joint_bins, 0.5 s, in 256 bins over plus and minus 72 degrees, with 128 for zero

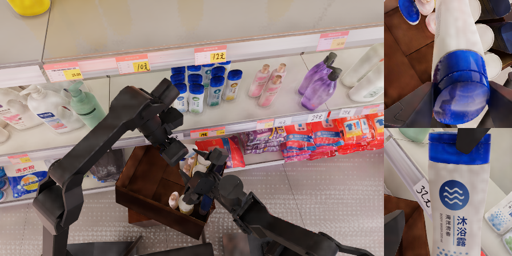R joints 43 75 16 45 3 -33, 272 -68 123, 74 62 -25, 64 -54 54, 78. L joints -41 126 127 -86 12 11, 311 -4 153, -6 -22 -97, -78 -60 19, 30. Camera 56 -58 781, 45 -3 -89, -6 -100 1

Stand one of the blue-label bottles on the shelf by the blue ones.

128 156 143 140 129 128 211 128 128 128 128 128 128 52
